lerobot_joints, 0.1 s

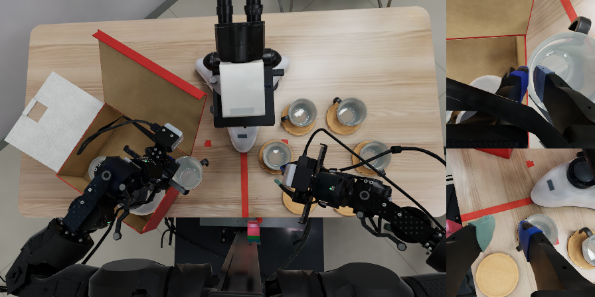R joints 17 76 -60 120 38 18 -4, 187 -79 190, 24 70 -67, 96 -28 4, 24. L joints -8 -63 20 125 -65 8 73, 209 157 200, 20 -29 -94, -57 -81 13, 5. Camera 143 -4 926, 14 7 -99, 1 -100 -7
{"right_j1.pos": 16.7, "right_j2.pos": 76.3, "right_j3.pos": -59.6, "right_j4.pos": 119.6, "right_j5.pos": 38.2, "right_j6.pos": 18.0, "right_j7.pos": -3.9, "right_grip.pos": 24, "left_j1.pos": -7.6, "left_j2.pos": -62.7, "left_j3.pos": 20.1, "left_j4.pos": 125.4, "left_j5.pos": -64.9, "left_j6.pos": 7.6, "left_j7.pos": 73.0, "left_grip.pos": 5}

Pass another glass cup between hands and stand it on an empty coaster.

{"right_j1.pos": 17.6, "right_j2.pos": 71.9, "right_j3.pos": -56.5, "right_j4.pos": 122.7, "right_j5.pos": 39.6, "right_j6.pos": 20.1, "right_j7.pos": -12.1, "right_grip.pos": 26, "left_j1.pos": -10.7, "left_j2.pos": -57.8, "left_j3.pos": 28.5, "left_j4.pos": 128.6, "left_j5.pos": -57.9, "left_j6.pos": 8.9, "left_j7.pos": 71.5, "left_grip.pos": 0}
